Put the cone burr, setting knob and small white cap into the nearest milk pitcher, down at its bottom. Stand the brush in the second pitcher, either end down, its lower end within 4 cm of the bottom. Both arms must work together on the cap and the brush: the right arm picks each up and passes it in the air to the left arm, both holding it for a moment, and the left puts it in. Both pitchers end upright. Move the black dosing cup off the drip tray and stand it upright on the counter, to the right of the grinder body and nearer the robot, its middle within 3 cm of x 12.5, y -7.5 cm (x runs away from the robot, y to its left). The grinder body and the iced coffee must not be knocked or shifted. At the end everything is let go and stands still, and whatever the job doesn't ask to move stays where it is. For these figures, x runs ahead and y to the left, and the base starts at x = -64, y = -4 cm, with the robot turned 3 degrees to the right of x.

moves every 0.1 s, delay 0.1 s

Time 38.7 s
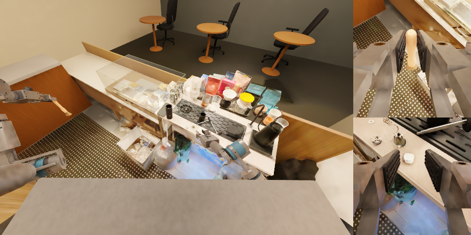C552 R544682362489565575599501514034e606638238 L315624383478571567595499532015e364613275 E500550

R497500498500499500500
R497500499
hold
hold
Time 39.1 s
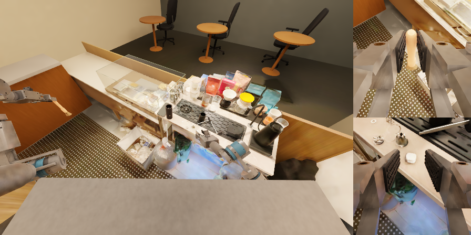C552 R543682361488565575599501515034e606638238 L315624383478571567595499532015e364613275 E500550

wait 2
R499502501500501500500
R499504502500503500500
R498504502500504500500
R498504503500503500500
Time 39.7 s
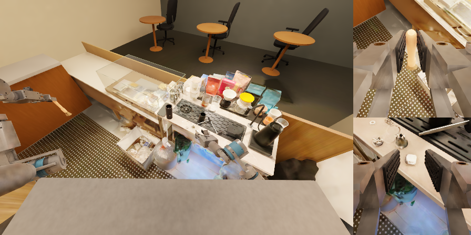C552 R543683362490565576599500512034e604638238 L315624383478571567595499532015e364613275 E500550

R498504502500503500500
R499503502501503500500
R499502502
R499503501500502500500
